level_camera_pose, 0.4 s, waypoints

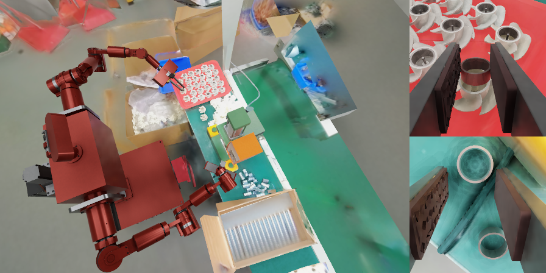R 89 1224 177, 6 98 16, 92 0 -39, 29. L -147 1190 700, 72 50 -47, -54 0 -84, 19. Camera 1241, 0 95 30, 100 0 0
R522806294506598516592500461029 L463797425572550453446500416019

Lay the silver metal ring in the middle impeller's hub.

R522806294506598516592500461028 L463799425573550453446500416014
